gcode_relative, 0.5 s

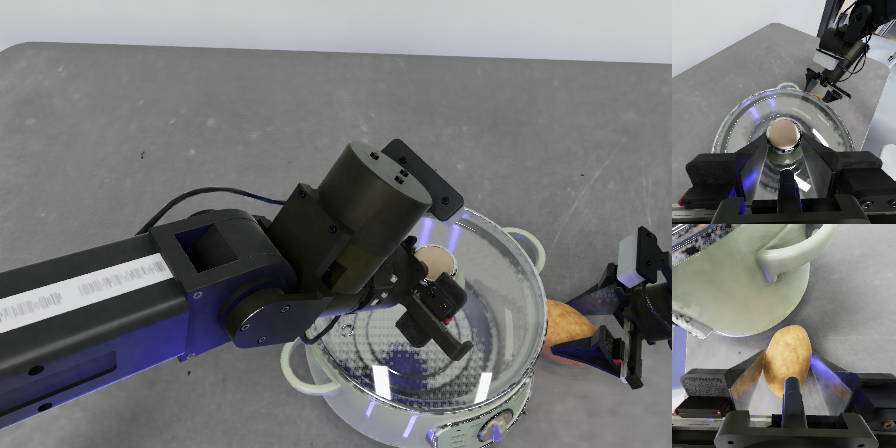R 348 -288 35, 11 68 -73, 90 -38 -21, 59. L 327 -106 185, 45 -56 -70, -78 -62 -1, 44. Camera 75 -35 606, 58 3 -81, 5 -100 0

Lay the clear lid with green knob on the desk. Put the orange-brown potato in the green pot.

T1 G91 G1 X0.7 Y-16.0 Z73.2 A-1.6 B-0.9 C-4.8 S36.4
T2 G91 G1 X-2.0 Y35.8 Z34.2 A0.1 B0.4 C3.8 S21.6
